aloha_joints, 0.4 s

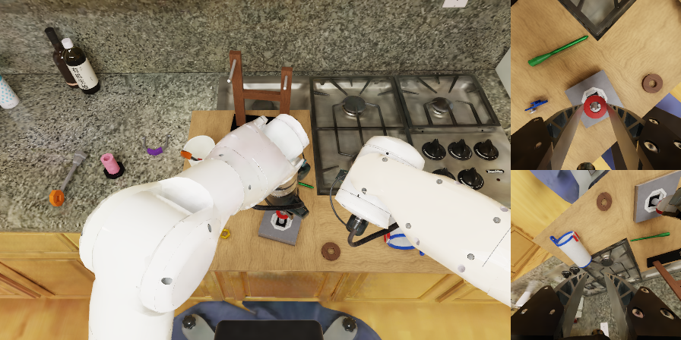R joints 90 -56 -58 -123 29 -6 70, 376 -214 244, 43 -25 -87, 54 84 3, 30. L joints -62 -105 65 -90 -154 48 -23, 412 -34 99, 9 -10 -99, -71 -71 1, 35. Camera -3 -2 877, 57 4 -82, 3 -100 -3
[-1.089, -1.824, 1.136, -1.575, -2.685, 0.834, -0.399, 0.41, 1.575, -0.976, -1.014, -2.142, 0.502, -0.102, 1.227, 0.35]

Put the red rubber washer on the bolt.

[-1.053, -1.803, 1.121, -1.590, -2.696, 0.815, -0.339, 0.35, 1.575, -0.976, -1.014, -2.142, 0.502, -0.102, 1.227, 0.36]
